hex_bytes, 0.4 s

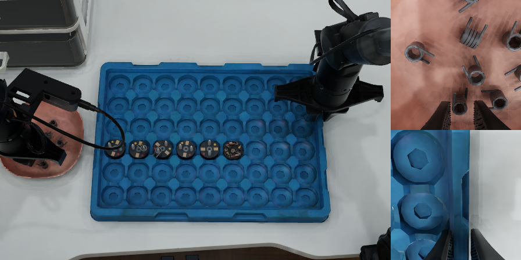R 203 940 448, 0 100 1, 100 0 -1, 12. L -269 941 372, 0 100 -1, 92 0 -39, 16. Camera 970, 0 91 40, 100 0 0

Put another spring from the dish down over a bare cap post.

800800800800800800FFF7FD805875800800800D6A
